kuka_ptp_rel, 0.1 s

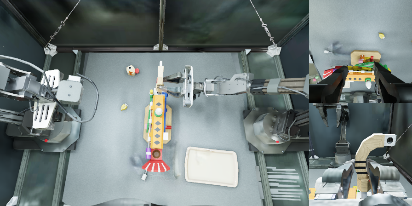R joints -26 4 44 152 52 20, 126 6 237, 5 100 2, 100 -5 -1, 20. L joints 0 -39 18 0 92 -1, 3 273 315, -1 -30 -95, 100 0 -1, 39. Camera -146 29 828, 32 1 -95, 1 -100 0

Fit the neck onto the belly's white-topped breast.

R: PTP_REL {A1 0.02, A2 0.47, A3 0.17, A4 0.21, A5 0.47, A6 -0.36}
R: GRIP(0.0)
L: GRIP(39.7)
